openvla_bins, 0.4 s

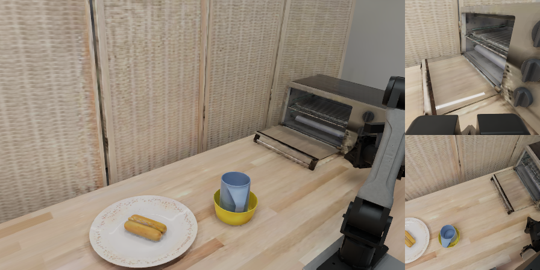R 484 75 1046, -27 -26 93, 96 -4 27, 0. Camera 557, 4 -91 -42

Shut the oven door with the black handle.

123 143 140 133 108 123 0
